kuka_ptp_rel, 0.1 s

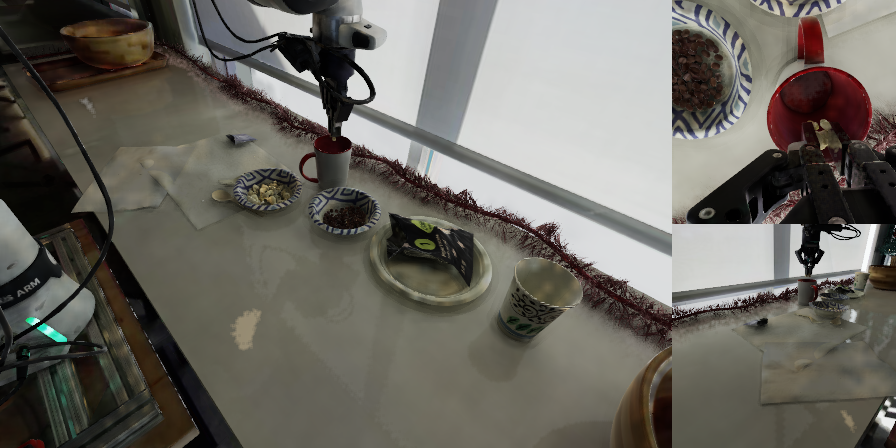R joints -1 14 -4 -114 0 128 18, 600 -46 148, -1 -2 -100, 36 93 -2, 15. Camera 140 -544 480, 51 54 -67, 74 -67 2

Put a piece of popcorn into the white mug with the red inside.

PTP_REL {A1 0.08, A2 -0.02, A3 -0.07, A4 -0.05, A5 0.05, A6 0.03, A7 -0.03}
GRIP(15.1)
